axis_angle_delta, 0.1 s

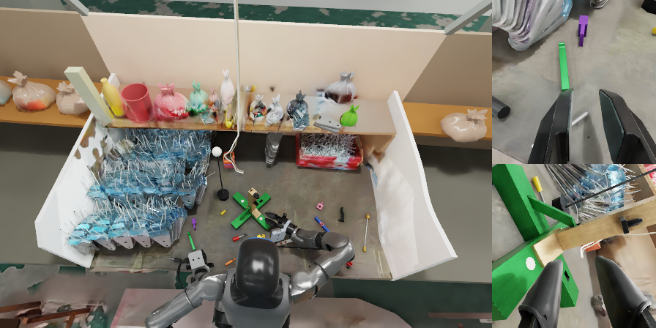R 295 -31 88, 49 86 -17, 42 -6 91, 27. L 135 239 50, 83 31 -47, 36 -93 3, 22. Camera -134 31 1120, 56 4 -83, 7 -100 1

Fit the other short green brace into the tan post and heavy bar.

right position: 0.0 0.0 0.0; rotation: -0.01 0.74 0.67 0.1; gripper: 2.8
left position: -1.7 0.5 -0.5; rotation: -0.13 0.56 0.82 7.4; gripper: 2.1
